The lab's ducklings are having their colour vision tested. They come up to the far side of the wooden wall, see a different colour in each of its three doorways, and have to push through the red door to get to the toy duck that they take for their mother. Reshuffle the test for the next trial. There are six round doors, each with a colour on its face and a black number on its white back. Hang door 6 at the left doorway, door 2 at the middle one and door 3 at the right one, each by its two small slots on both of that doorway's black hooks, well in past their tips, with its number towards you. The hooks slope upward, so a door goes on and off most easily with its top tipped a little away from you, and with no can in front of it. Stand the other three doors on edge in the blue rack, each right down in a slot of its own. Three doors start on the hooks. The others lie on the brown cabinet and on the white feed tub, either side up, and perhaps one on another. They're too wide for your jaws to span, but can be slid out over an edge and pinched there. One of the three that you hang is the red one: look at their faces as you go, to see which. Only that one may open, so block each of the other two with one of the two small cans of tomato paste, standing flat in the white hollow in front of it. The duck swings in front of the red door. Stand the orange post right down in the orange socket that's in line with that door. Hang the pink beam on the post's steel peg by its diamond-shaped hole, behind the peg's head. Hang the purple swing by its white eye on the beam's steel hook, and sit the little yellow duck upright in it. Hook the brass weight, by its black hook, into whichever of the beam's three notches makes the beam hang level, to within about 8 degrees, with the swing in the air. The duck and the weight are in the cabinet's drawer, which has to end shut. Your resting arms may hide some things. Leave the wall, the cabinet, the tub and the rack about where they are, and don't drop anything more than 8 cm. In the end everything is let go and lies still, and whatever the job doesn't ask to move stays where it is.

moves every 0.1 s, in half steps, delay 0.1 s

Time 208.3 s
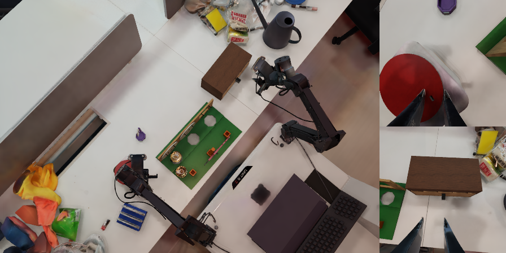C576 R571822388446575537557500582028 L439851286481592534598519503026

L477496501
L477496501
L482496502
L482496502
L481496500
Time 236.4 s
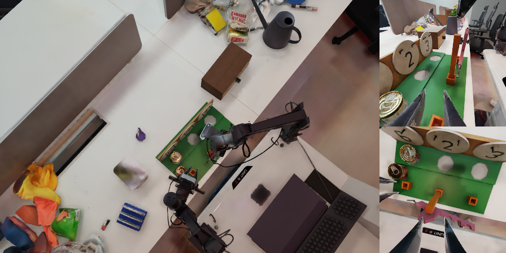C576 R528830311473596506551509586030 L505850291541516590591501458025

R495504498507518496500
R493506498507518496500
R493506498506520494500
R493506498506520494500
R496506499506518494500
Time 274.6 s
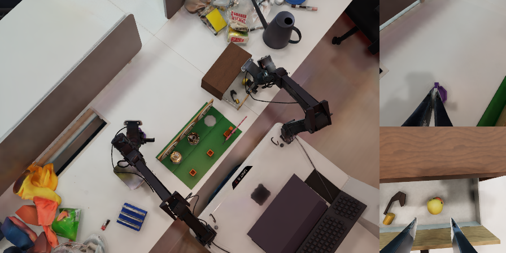C576 R573857399466590528564501576048 L441844333500571570600499501004

L585402488503474497498
L588410487502470495498
L588422479502466493498
L589430476500466494498
L580446479501470496498
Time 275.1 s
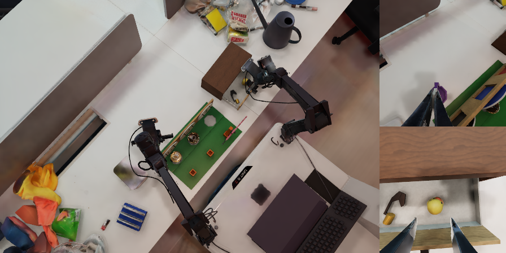C576 R573857399466590528564501576048 L464822329487570570598497521004

L568462481501472496498
L559472482499472496498
L538482487499480498498
L544486487499482498498
L553492482499478498498
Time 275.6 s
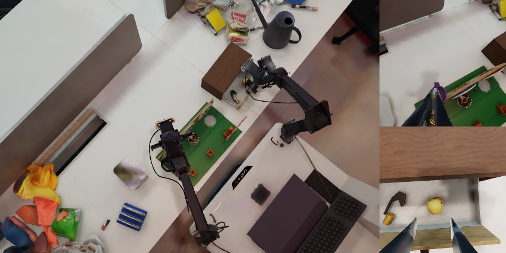C576 R573857399466590528564501576048 L477815326477570567593496536004

L570488483499476498497
L544488487502482499497
L540500486500480500497
L550510485498478501497
L569512485500478500497
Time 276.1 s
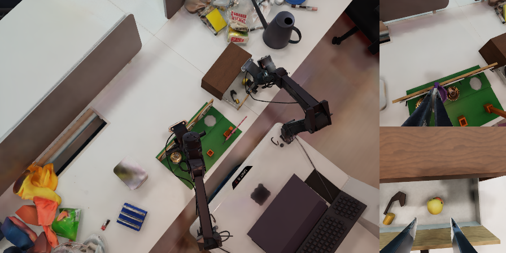C576 R573857399466590528564501576048 L491814323469571563588496548004

L544506487500482500497
L538512487501482502497
L547522488501480502497
L563530487501480502497
L539522491501482502497
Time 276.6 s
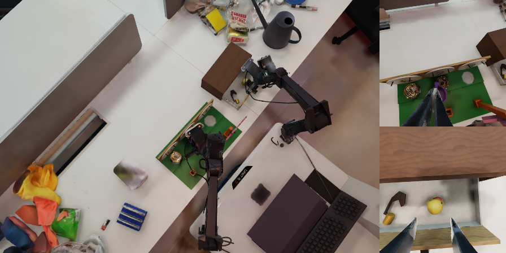C576 R573857399466590528564501576048 L506818320462571559582496557004

L535528492499482503497
L542536492499482504497
L556546490497484503497
L535532492499486503497
L530532494501484504497
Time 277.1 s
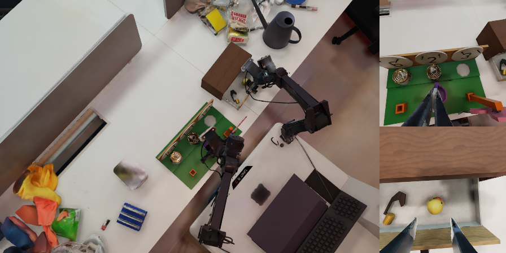C576 R573857399466590528564501576048 L519826318457572555576497565004

L536540494502484506497
L545548491498486507497
L532534493499488504497
L520526495502488506497
L516522499502490506497
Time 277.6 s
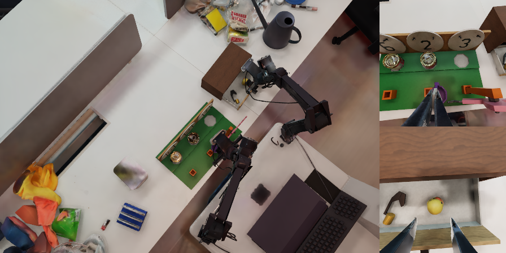C576 R573857399466590528564501576048 L529835317452572551571498570004

L516524499500492506497
L512518498500494506497
L508512499502494506497
L504506499502496506497
L498506501502496506497
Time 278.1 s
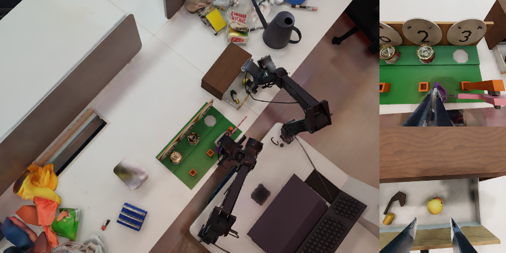C576 R573857399466590528564501576048 L534841316450572549568498573004

L496510501500496506497
L497514503500498506497
L499514503502498506497
L497510503502498506497
L497504503502498506497
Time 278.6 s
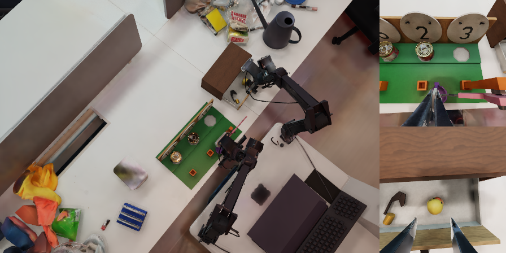C576 R573857399466590528564501576048 L534844316450572548568498574004

L494500502502498506497
L494498502502498506497
L494498502502498506497
L494498502502498506497
L494498502500498506497
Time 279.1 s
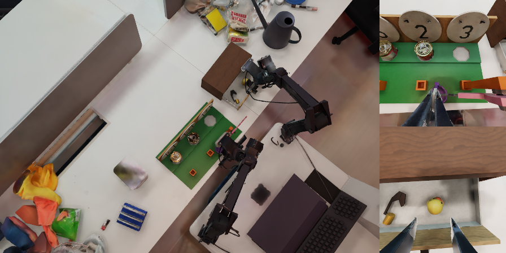C576 R573857399466590528564501576048 L534844316449571548567498574004

L496498501
hold
hold
hold
hold
